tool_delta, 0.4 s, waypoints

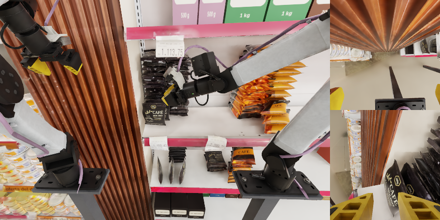R -6 239 515, -84 39 38, 32 -21 92, 26. L -348 115 474, 2 90 45, 100 0 -4, 94. Camera 801, -2 50 86, 100 4 0

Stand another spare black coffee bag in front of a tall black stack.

R420375560485465530501
